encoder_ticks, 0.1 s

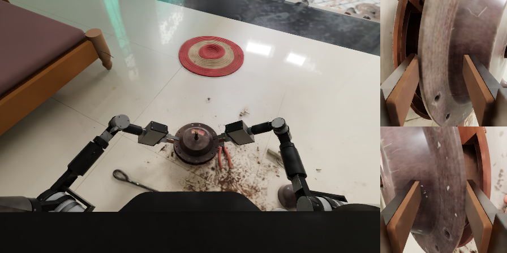R joints 120 -93 -80 -50 46 85 -9, 575 -139 71, 7 80 -59, -5 -59 -81, 31. L joints -103 -95 119 -78 -49 64 -23, 572 78 70, 6 -80 -60, 5 -59 80, 31. Torso joints 15. Base. Camera 136 1 878, 54 0 -84, 0 -100 0
3413,988,1139,1474,2574,3011,1949,31,879,964,3402,1165,1486,2778,1784,31,15,0,0,2048

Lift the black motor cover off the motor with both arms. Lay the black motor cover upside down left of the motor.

3412,993,1177,1525,2641,3022,1881,30,888,968,3356,1192,1372,2761,1895,30,15,0,0,2048
